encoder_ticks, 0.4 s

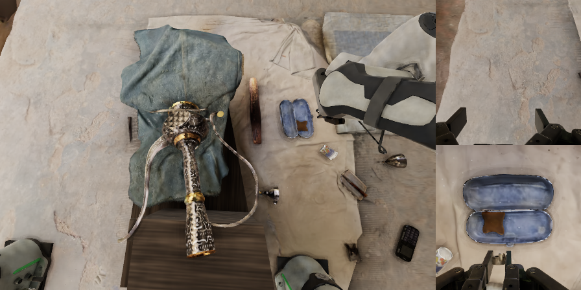R joints 10 17 -15 -128 6 144 -107, 546 -524 93, 1 0 -100, 99 13 1, 20. L joints 4 -64 7 -162 2 125 7, 345 528 381, 46 -1 -89, 0 -100 1, 88. Camera 297 -196 685, 20 3 -98, 5 -100 -2
2156,2240,1880,597,2112,3692,835,20,2090,1317,2123,200,2073,3465,2123,88

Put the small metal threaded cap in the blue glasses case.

2161,2291,1896,655,2127,3677,850,0,2090,1317,2123,200,2073,3465,2123,88
